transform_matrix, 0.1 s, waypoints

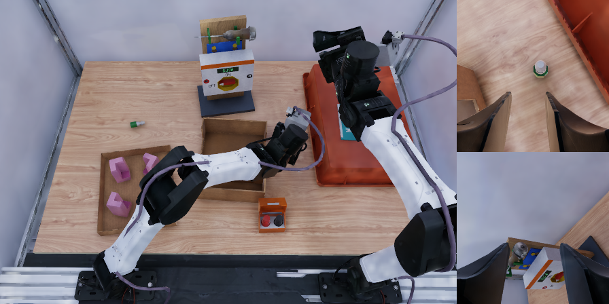R 474 -199 366, 99 -5 -13, -14 -46 -88, 56. L 391 -147 53, 77 -34 -54, -44 -90 -5, 36. Camera -164 10 947, 51 2 -86, 1 -100 -1
right matrix: 0.019 -0.136 0.991 0.474 -0.889 -0.455 -0.045 -0.199 0.457 -0.880 -0.129 0.366; gripper: 0.056
left matrix: 0.466 -0.438 0.769 0.391 -0.274 -0.898 -0.345 -0.147 0.841 -0.050 -0.538 0.053; gripper: 0.036

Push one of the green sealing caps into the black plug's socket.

right matrix: 0.010 -0.136 0.991 0.475 -0.888 -0.457 -0.054 -0.200 0.460 -0.879 -0.125 0.366
left matrix: 0.442 -0.457 0.772 0.399 -0.234 -0.889 -0.393 -0.163 0.866 -0.007 -0.500 0.064; gripper: 0.037
